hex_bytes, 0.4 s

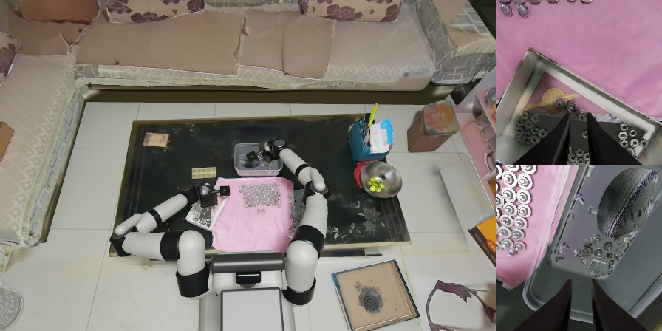R 107 1228 729, -2 99 10, -40 -10 91, 18. L -140 1278 522, 34 94 4, 11 1 -99, 16. Camera 1345, 1 87 49, 100 -1 0

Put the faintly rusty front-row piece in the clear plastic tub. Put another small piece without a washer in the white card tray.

92A6137B8832825661C7994A77585E803807807CF6
